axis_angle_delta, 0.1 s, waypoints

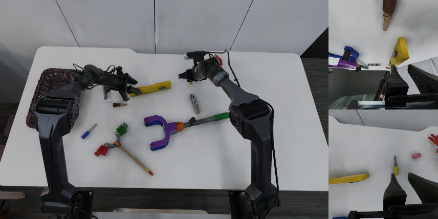R 535 -147 68, 40 10 -91, 16 -99 -3, 38. L 477 118 72, 18 -69 -70, 97 25 0, 37. Camera -9 15 903, 41 -3 -91, -1 -100 3

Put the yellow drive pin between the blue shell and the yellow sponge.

right position: 1.2 0.2 -2.3; rotation: -0.88 -0.39 -0.27 0.4; gripper: 3.7
left position: 0.0 0.0 0.0; rotation: -0.08 0.99 0.08 0.5; gripper: 3.6
